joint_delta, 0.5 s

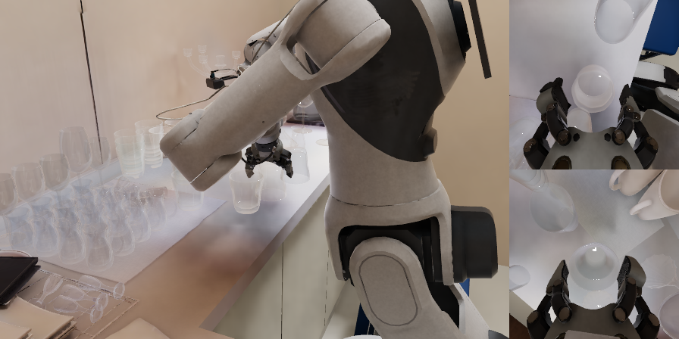R joints -151 32 130 -73 -3 -38 25, 514 -369 120, 31 40 -86, 78 -63 -1, 93. L joints 35 -75 -7 -107 43 7 -65, 255 -125 64, 10 -49 -87, -98 -19 0, 94. Camera -185 946 509, 39 -85 -35, -91 -41 -1

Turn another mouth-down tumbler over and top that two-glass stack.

R485505499508492504484470 L500498501504501499500456
